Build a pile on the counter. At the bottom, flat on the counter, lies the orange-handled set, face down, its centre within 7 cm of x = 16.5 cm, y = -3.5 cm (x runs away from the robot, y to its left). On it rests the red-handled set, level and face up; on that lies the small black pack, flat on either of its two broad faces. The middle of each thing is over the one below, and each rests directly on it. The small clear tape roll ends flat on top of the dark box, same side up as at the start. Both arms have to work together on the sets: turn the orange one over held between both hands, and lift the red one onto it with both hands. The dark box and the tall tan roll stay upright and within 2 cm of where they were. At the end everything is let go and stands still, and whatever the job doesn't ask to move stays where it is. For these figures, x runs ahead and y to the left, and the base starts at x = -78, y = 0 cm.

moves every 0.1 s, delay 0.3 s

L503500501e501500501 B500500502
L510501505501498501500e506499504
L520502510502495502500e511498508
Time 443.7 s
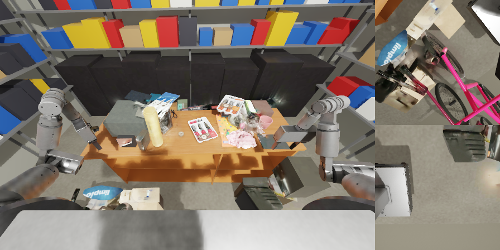C546 R636661352501600502600499499096e663646309 L371646352503600495571494430096e339633320 E500545

L530503515504493502500e517497511
L539504518505492502500e522496514
L546504520506491503500e526494516
L554503523509489503500e531492518
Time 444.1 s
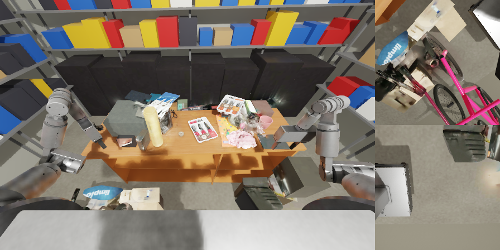C546 R636661352501600502600499499096e663646309 L377647355502600498575497434096e342633322 E500545

L561502523511489503500e535490519
L566501522513489502500e538488519
L571499522516489500500e541486518
L574496520517490499500e543484517
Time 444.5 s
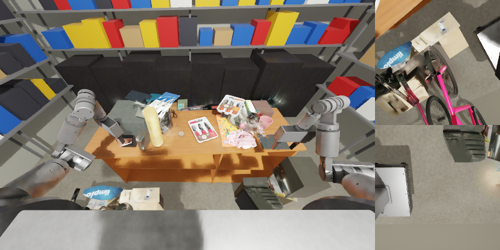C546 R636661352501600502600499499096e663646309 L402649366496599512586509449096e356629330 E500545

L576494516518492498500e545481516
L578491513520493496500e545479514
L578489509521494494500e545478511
L577488504521497492500e544478508
